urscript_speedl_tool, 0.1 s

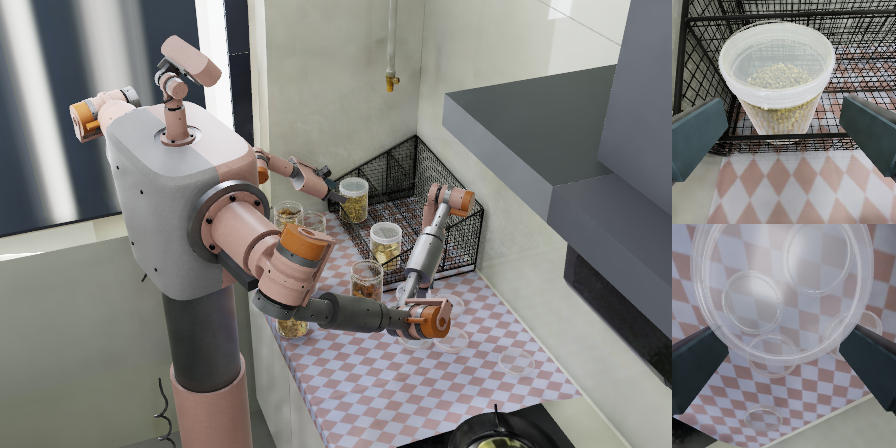R 219 1238 1503, -1 100 0, 33 1 94, 76. L 4 1223 1954, 77 57 28, 33 0 -94, 78. Camera 1354, 0 56 83, 100 0 0

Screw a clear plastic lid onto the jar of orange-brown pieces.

speedl(in_tool([0.090, -0.029, -0.148, -0.01, -0.01, -1.04]), a=5) # right
rq_move(27) # right
speedl(in_tool([0.082, 0.148, -0.105, -0.28, 0.01, 0.17]), a=5) # left
rq_move(0) # left
